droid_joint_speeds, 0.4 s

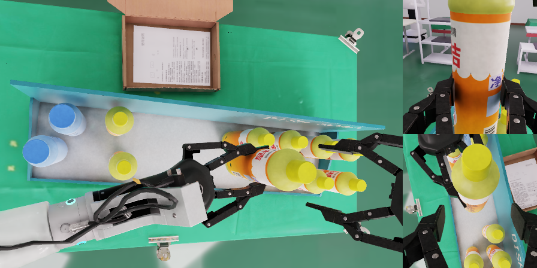R joints 160 -47 -114 76 -39 -73 43, 416 -84 495, 16 55 -82, 96 -27 0, 72. L joints -69 53 44 -54 33 72 18, 428 -48 411, 22 -98 0, -98 -22 0, 45. Camera 464 180 889, 2 -26 -96, -3 -96 26

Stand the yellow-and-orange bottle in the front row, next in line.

[-0.12, -0.24, 0.00, 0.07, -0.03, 0.30, 0.17, 0.33, 0.00, 0.00, 0.00, 0.00, 0.00, 0.00, 0.00, 0.70]
